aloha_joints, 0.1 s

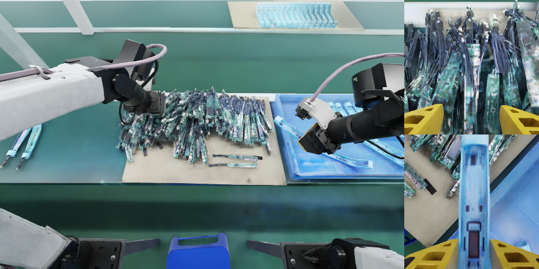R joints -2 78 57 -52 -15 -44, 288 -279 129, 30 25 -92, 69 -73 3, 24. L joints -23 103 77 -39 -9 -21, 404 169 113, 45 0 -89, 0 -100 0, 47. Camera 57 -1 559, 49 1 -87, 2 -100 -1
[-0.401, 1.805, 1.343, -0.679, -0.165, -0.360, 0.50, -0.043, 1.369, 0.996, -0.901, -0.257, -0.764, 0.25]

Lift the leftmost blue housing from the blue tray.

[-0.417, 1.681, 1.298, -0.731, -0.156, -0.335, 0.70, 0.013, 1.339, 0.952, -0.930, -0.314, -0.879, 0.17]
